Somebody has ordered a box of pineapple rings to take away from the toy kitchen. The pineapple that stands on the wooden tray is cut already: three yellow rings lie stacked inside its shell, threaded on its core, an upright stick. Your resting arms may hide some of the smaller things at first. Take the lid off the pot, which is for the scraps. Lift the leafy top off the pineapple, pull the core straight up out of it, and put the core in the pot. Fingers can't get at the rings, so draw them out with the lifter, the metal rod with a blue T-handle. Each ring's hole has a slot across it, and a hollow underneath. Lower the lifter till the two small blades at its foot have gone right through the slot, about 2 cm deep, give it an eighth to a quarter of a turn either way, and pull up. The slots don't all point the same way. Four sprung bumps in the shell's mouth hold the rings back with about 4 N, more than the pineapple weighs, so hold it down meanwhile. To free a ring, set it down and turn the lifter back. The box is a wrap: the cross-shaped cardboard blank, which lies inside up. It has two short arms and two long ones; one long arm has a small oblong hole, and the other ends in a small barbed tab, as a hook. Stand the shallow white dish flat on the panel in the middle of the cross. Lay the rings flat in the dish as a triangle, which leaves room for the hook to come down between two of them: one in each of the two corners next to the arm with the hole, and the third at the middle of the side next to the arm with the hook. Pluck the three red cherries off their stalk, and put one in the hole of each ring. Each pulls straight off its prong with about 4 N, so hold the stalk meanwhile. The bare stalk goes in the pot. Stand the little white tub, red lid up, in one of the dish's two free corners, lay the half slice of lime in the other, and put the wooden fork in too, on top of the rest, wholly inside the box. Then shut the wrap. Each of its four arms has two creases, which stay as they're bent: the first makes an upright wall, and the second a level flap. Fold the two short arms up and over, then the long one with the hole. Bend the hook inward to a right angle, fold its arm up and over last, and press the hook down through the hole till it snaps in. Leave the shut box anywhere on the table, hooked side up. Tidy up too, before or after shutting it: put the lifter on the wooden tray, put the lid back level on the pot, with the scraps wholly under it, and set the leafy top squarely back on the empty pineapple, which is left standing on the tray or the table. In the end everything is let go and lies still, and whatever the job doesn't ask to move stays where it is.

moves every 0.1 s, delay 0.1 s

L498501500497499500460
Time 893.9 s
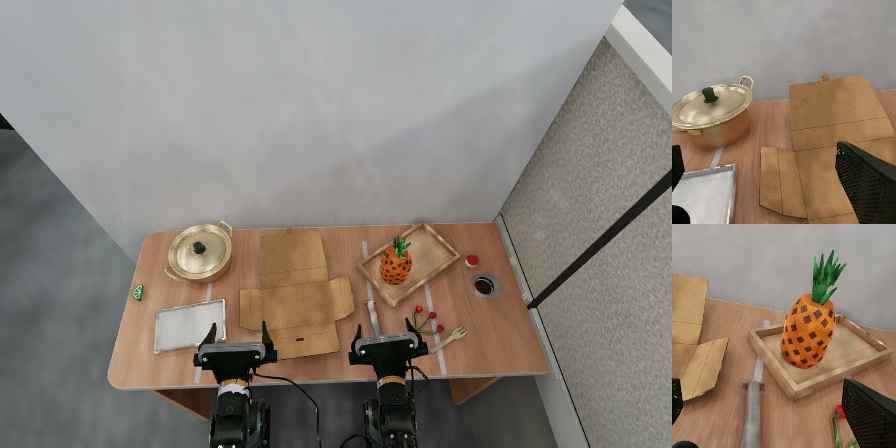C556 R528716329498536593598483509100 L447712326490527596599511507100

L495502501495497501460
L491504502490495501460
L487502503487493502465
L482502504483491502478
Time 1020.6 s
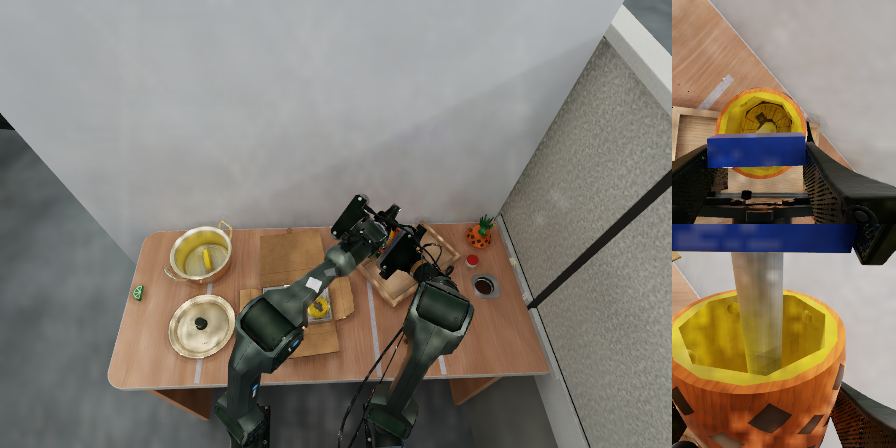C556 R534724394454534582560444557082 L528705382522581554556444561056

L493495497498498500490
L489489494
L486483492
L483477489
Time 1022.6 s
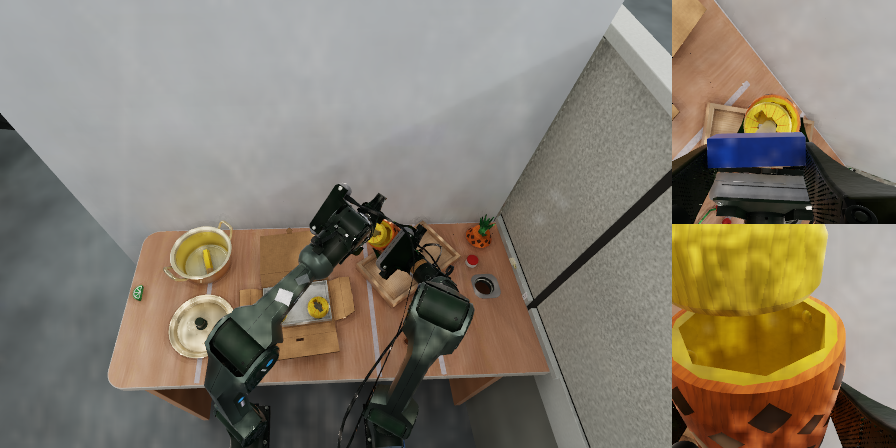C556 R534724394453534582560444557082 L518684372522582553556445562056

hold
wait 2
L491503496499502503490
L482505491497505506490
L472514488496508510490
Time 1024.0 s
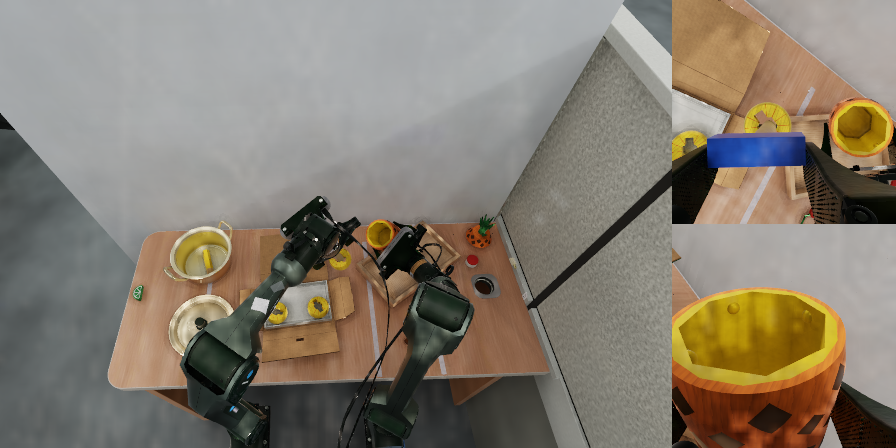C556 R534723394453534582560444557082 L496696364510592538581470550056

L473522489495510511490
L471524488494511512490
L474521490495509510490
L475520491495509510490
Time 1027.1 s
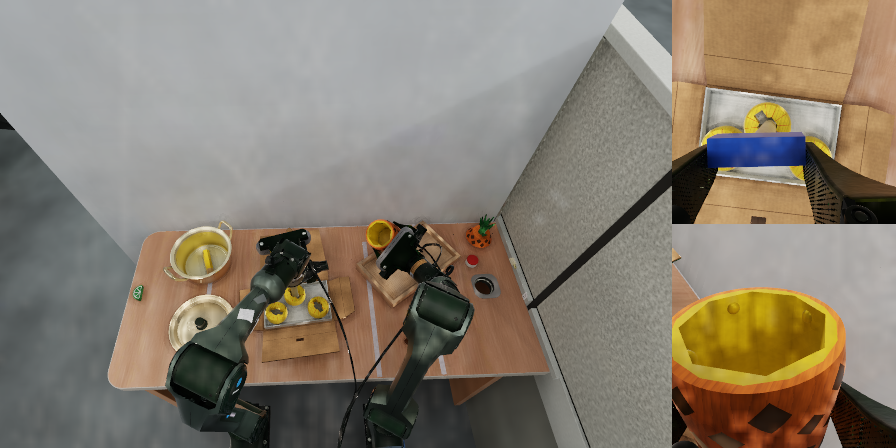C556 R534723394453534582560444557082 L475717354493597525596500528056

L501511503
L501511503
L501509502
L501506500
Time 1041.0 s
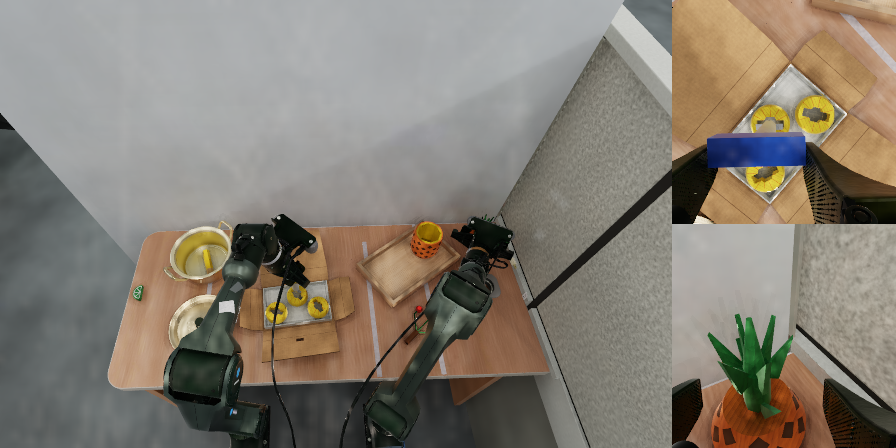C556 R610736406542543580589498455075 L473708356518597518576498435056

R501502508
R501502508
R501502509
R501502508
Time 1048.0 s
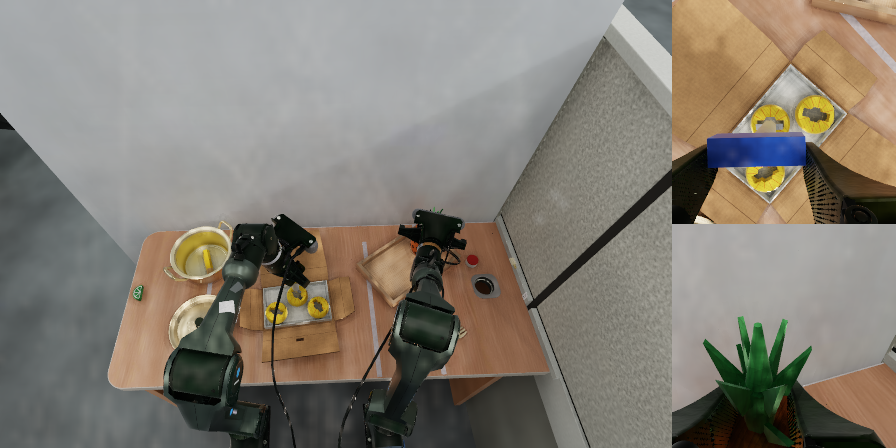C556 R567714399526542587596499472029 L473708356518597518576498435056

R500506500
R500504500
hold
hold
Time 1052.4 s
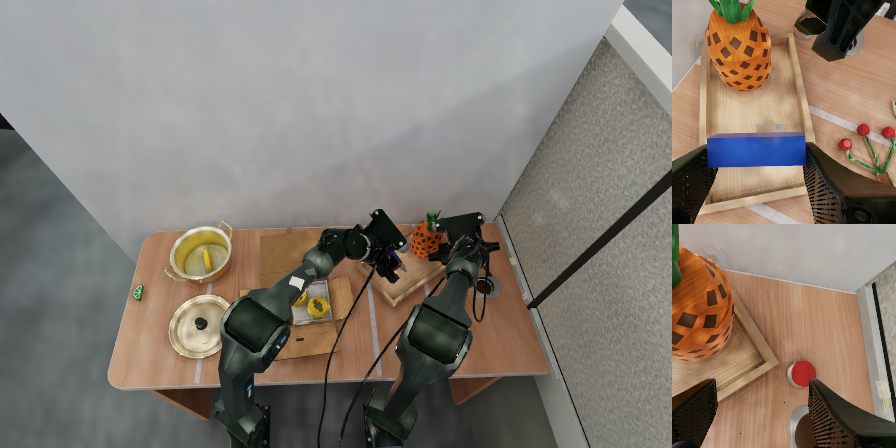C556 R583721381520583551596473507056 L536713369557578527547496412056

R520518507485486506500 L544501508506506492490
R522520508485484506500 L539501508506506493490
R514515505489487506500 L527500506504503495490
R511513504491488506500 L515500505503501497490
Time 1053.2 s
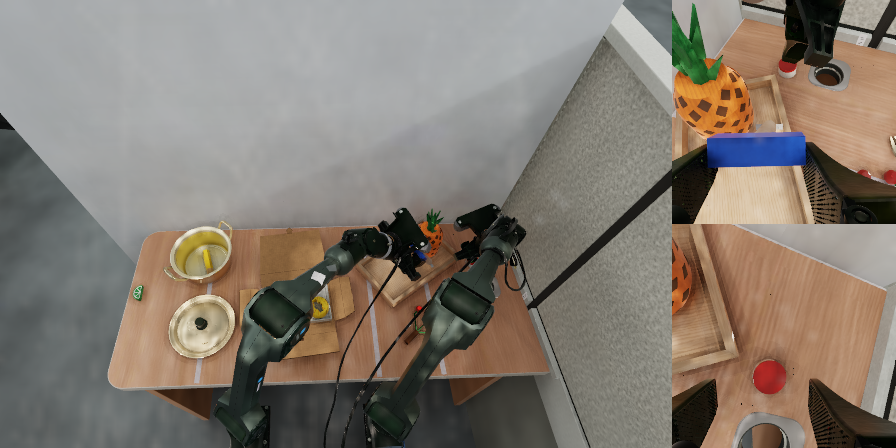C556 R597731386503594533592484537056 L551714372565571527540499408056

R501505503498493504500 L503500502
R500504503499494504500 L502500502
R501503503499494504500
R501504503499494505500
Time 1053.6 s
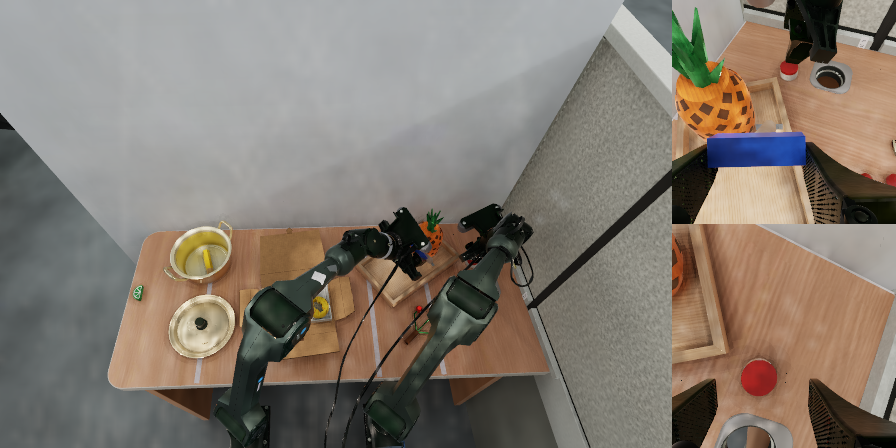C556 R600733387499595531589486543056 L551714373565570528540499408056

R500504503499494505500
R499503503499494504500
R497502502499495504500
R495500502499497503500
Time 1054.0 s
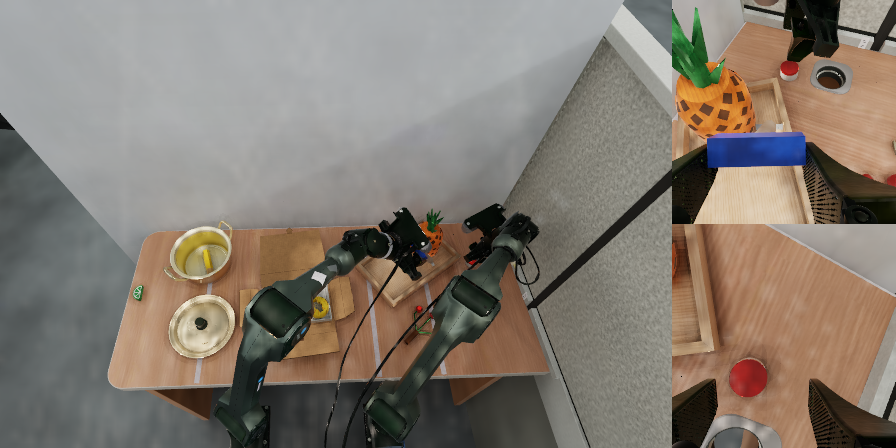C556 R602735388496595530587488547056 L552714373565570528540499408056

R494499501500498503500
R494499501500499503500
R494499501500499503500
R494499501500499503500
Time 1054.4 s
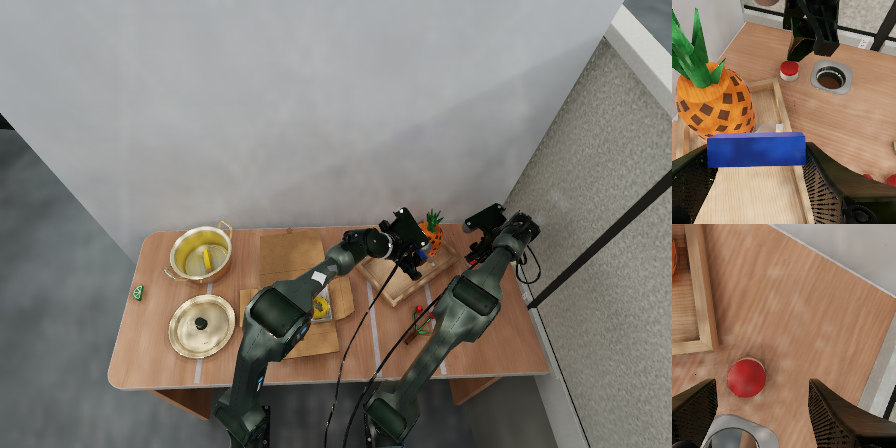C556 R602735388496595530587489548056 L552714373565570528540499408056

R495499500
R496500500
R498500500
hold
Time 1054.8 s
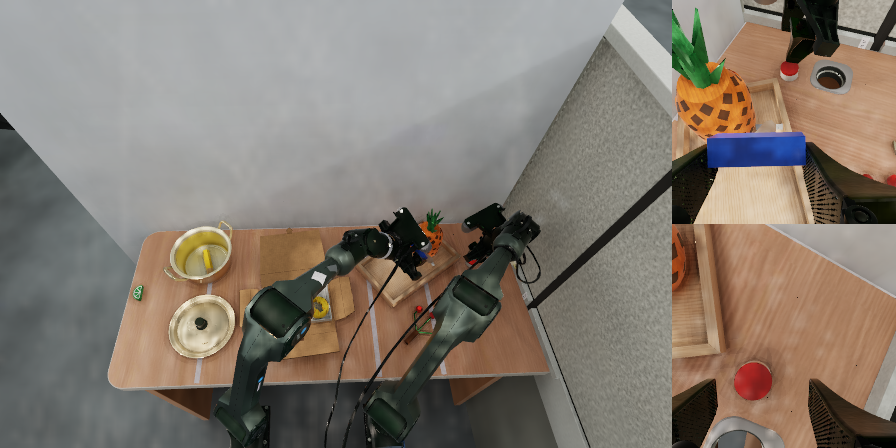C556 R600734388493595530587491549056 L552714373565570528540499408056

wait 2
L500508501
L501514502500501500490
L500518502
L498520502
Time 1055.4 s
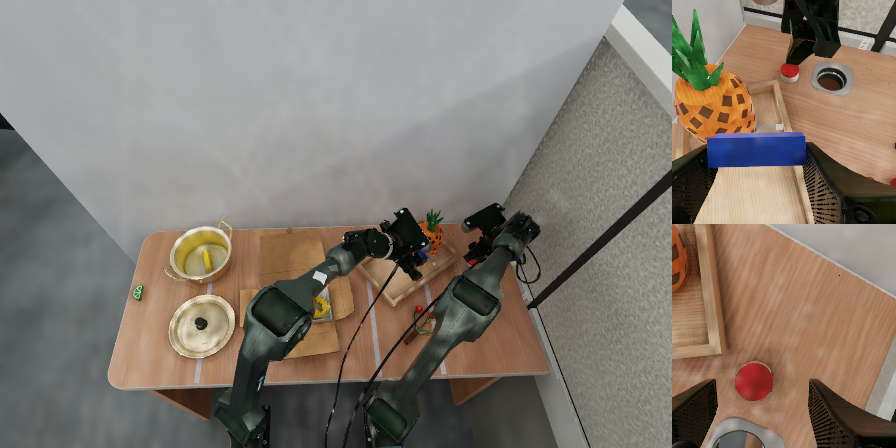C556 R600734388493595530587491549056 L553716374566569528539500408056

L497515501
L497513500
L497512500
L497513500
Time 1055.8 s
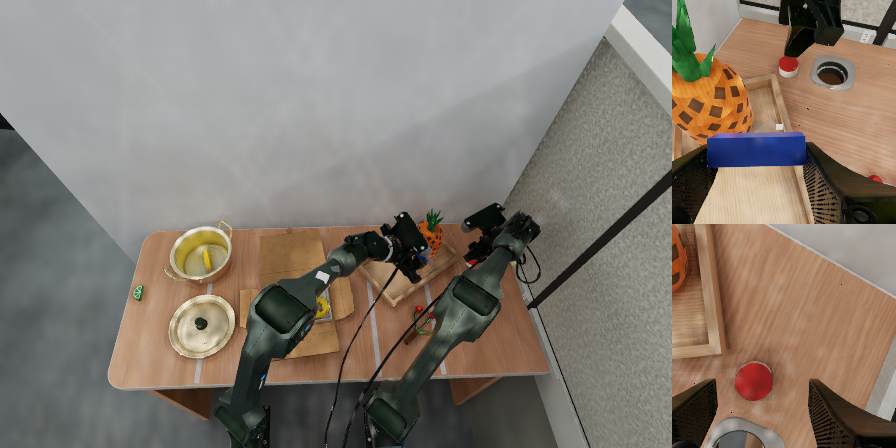C556 R600734388493595530587491549056 L553719374567569528538500408056

L497514499
L497514499
L497512499
L497509499
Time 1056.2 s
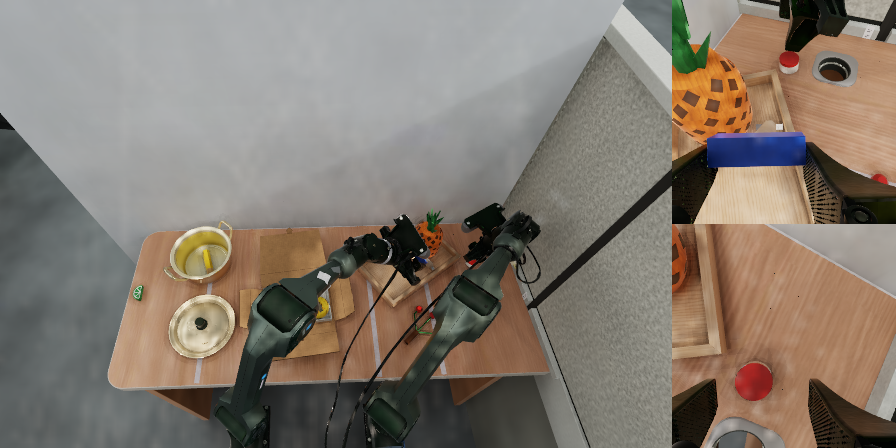C556 R600734388493595530587491549056 L553722374566569528539500408056

L496506499
L496505499
L497505499
L498504499
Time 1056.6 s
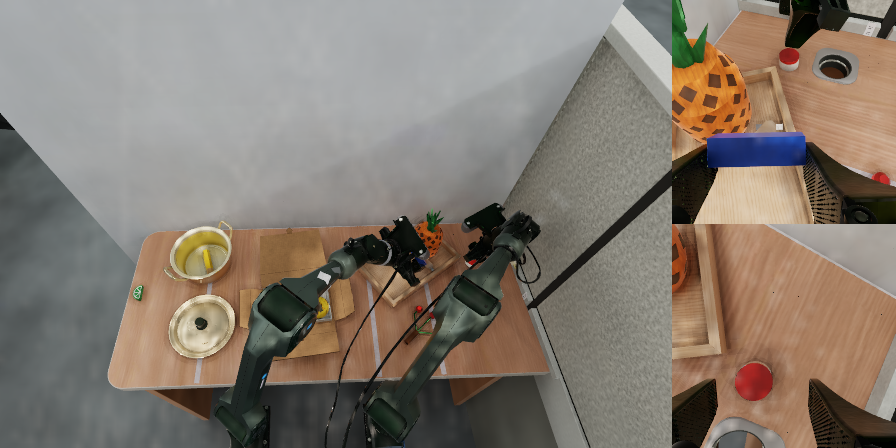C556 R600734388493595530587491549056 L553723373566570527539500408056

L498502500
hold
hold
hold
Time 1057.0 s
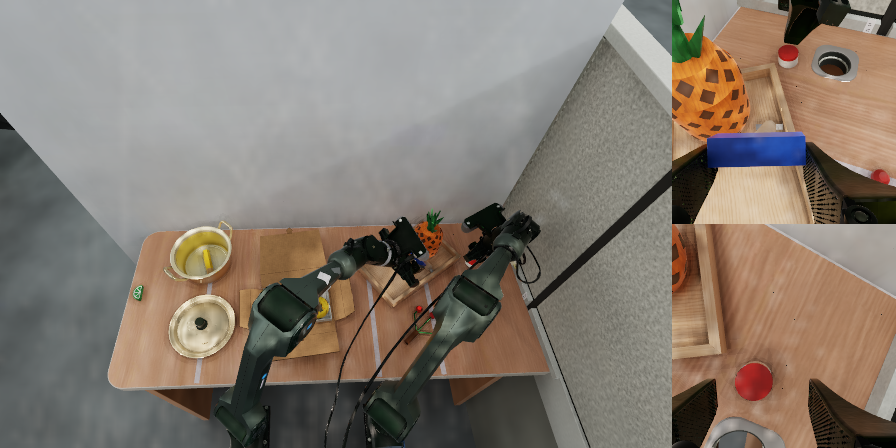C556 R600734388493595530587491549056 L552724373566570527539499408056

L492506498499501502508
L485511495498501505500
L481516493497500506500
L480519492497501507500
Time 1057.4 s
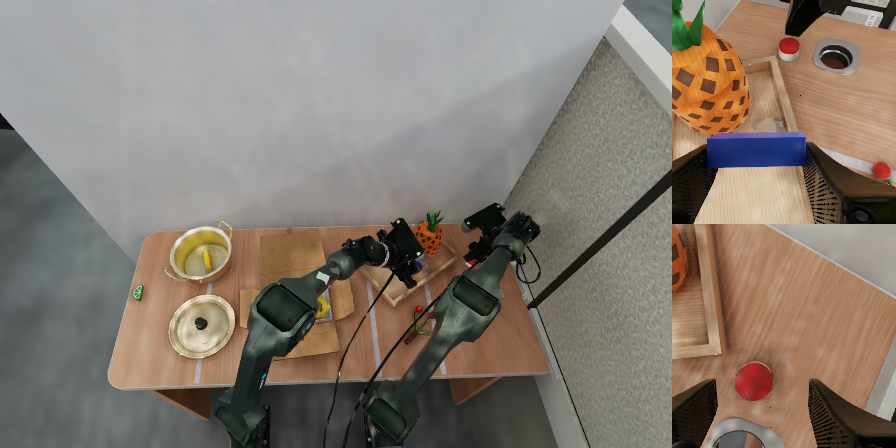C556 R600734388493595530587491549056 L550725372564572527539500408056

L479523492497501507500
L480526491497501507500
L481528492497501507500
L484528493497501507500
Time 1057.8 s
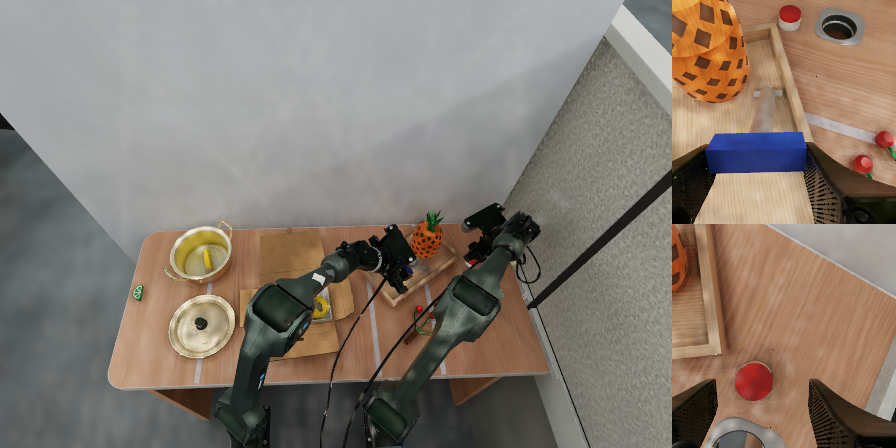C556 R600734388493595530587491549056 L544732370560576524539499408056

L490520495498501505500
L491521495498501505500
L491523495498501505500
L491525495498501505500
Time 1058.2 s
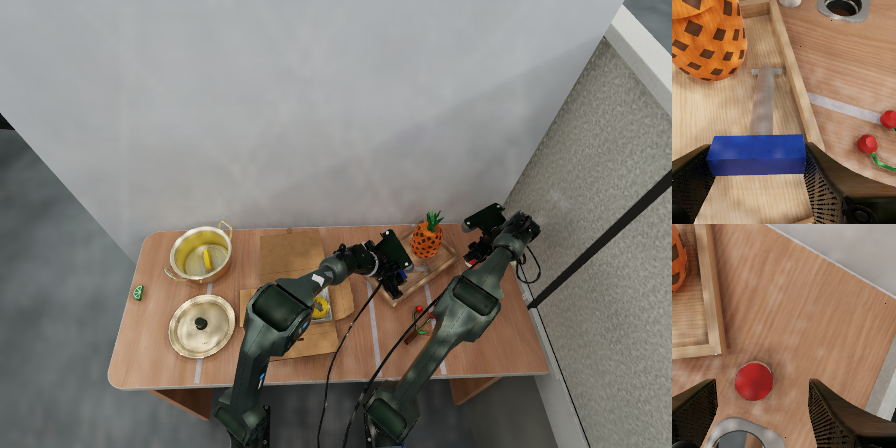C556 R600734388493595530587491549056 L541736369557579523539499408056

L493520496498501505500
L495517497498501504500
L496515497498501503500
L496516497498501503500
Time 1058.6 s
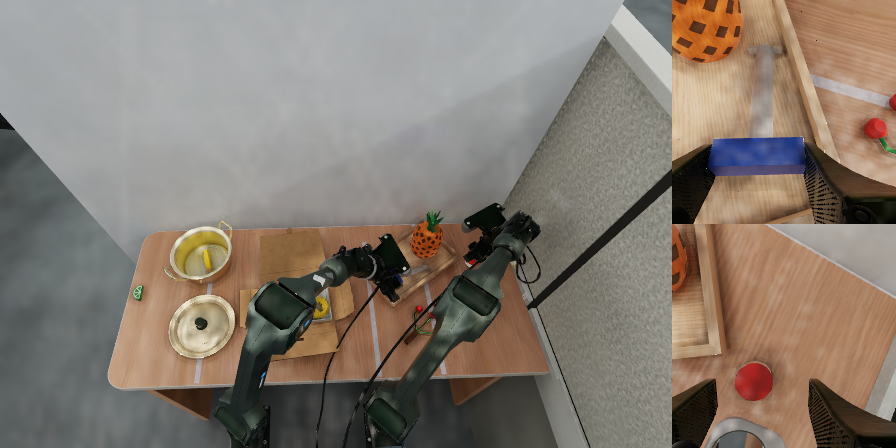C556 R600734388493595530587491549056 L540740368555580522539499408056

L495517497498501503500
L495517496498500503500
L495516496498500503500
L496514497
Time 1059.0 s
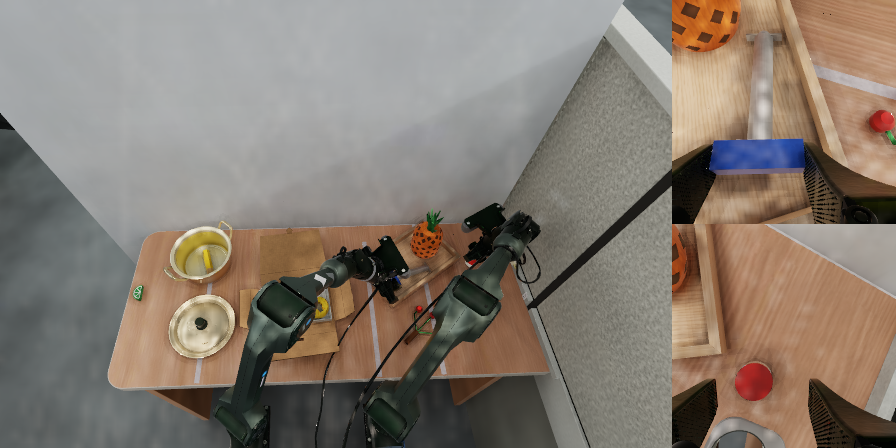C556 R600734388493595530587491549056 L539743368554581522539499408056

L497510497
L498509497
L498508497
L498507497
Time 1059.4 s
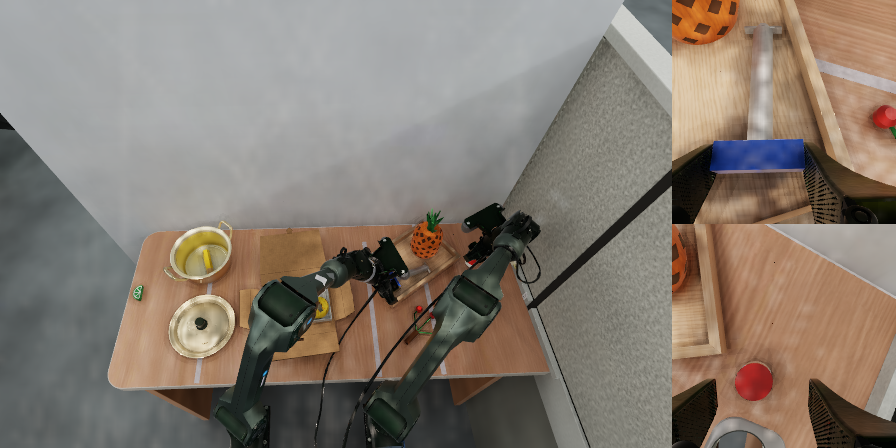C556 R600734388493595530587491549056 L539743368553582522539499408056

L498507497
L498506497
L498505497
L499503498
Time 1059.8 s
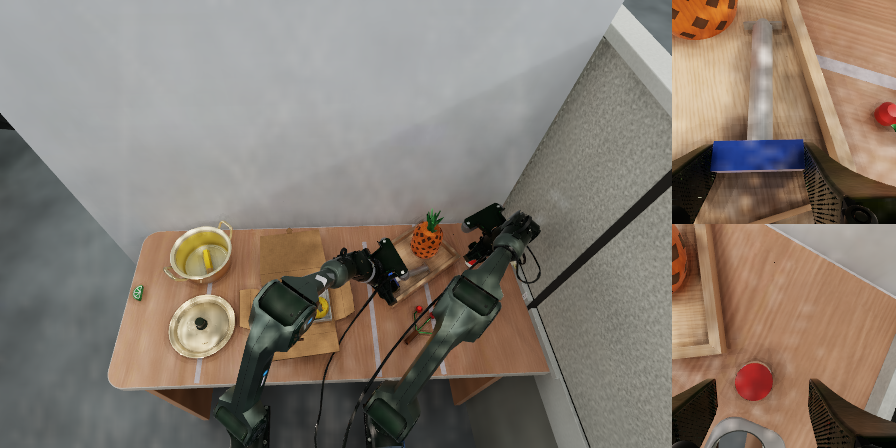C556 R600734388493595530587491549056 L538745368553582521539499408056

L500501498
hold
hold
R497511499497500502500 L500500499500501500514
R495521497494500505500 L500500499500501500514
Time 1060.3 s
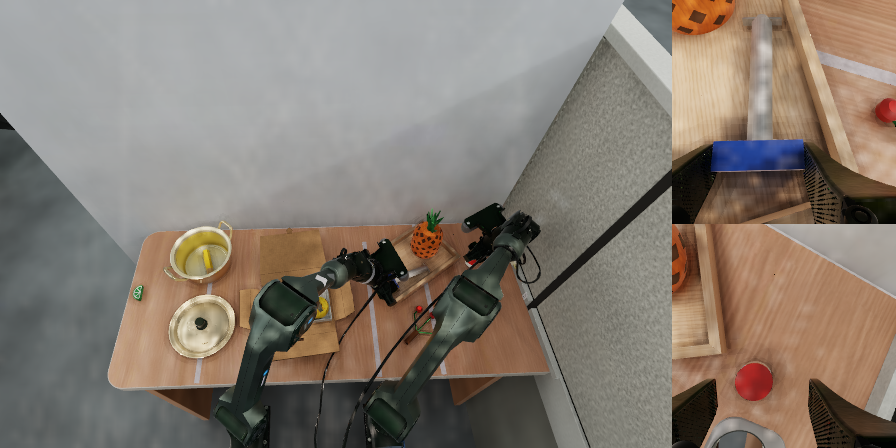C556 R600735388493595529587491549056 L538745368552583521539499408061

R495529497494500504500 L501499500500501500508
R496533497496500503500 L502498500
R498528498 L501483500
R499524499 L501469501
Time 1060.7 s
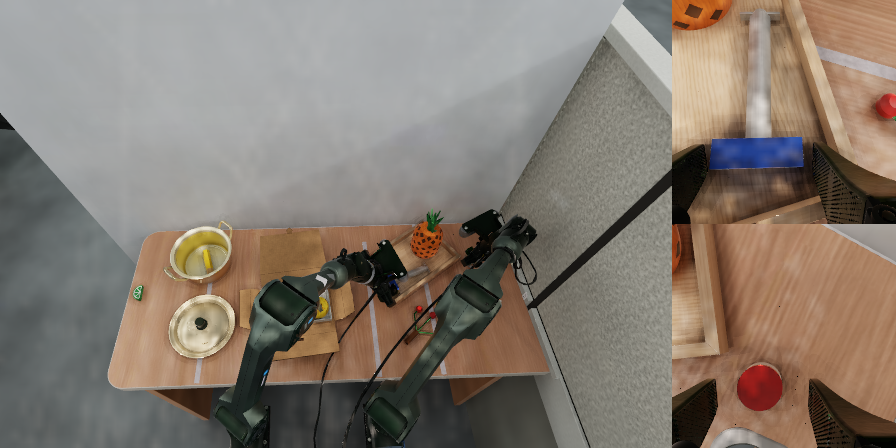C556 R599744387489596524587498549056 L538746367552583520538499408069

R500515500 L490461500500495499500
R500508501 L480457500500491499500
R500503501 L478466501499490499500
R499502501 L469479500498487501500
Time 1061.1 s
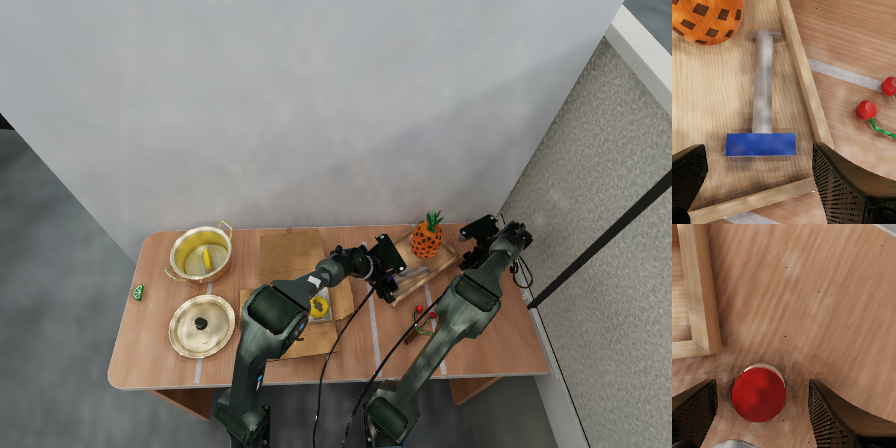C556 R599747386489596524587498549056 L534734366550583522542499409069

R499502500 L462489498497484501500
R499502501 L458492497497483501500
R499502501500500500468 L457491500498482501500
R499501500500500500468 L457489502499481501500
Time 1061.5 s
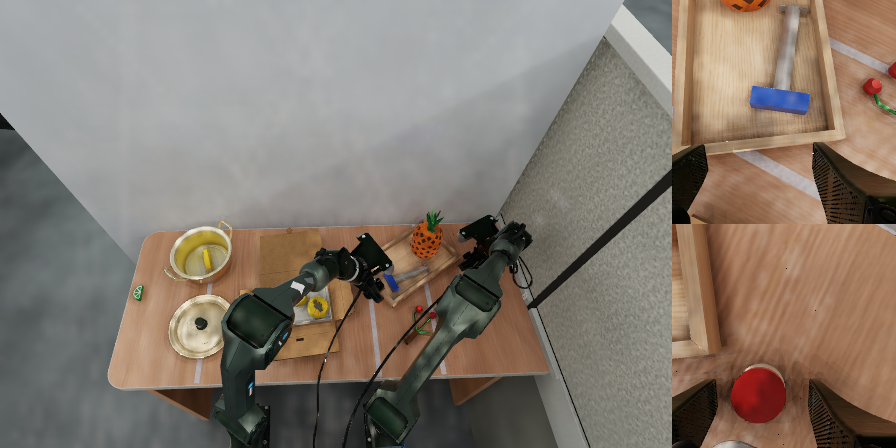C556 R599747386489596524587497549049 L523733363545586524554496416069

R499501500500500500482 L458489502499481501500
R499501500500500500493 L457489501499481500465
R499501500500500500493 L456490501499481500465
R499501500500500500493 L457490501499482500478
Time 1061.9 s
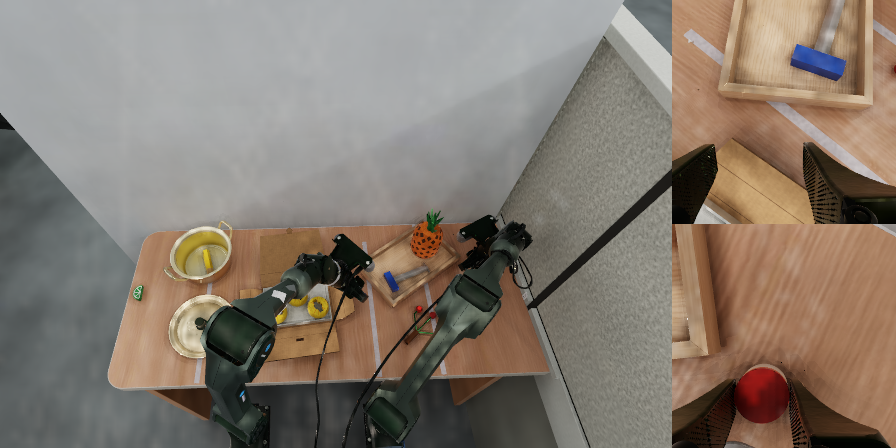C556 R599747387489596525587497549031 L509731362537588529570495428047

L456490500499482501495
L456490499498482501500
L457492497498483501500
L456492496497483502500
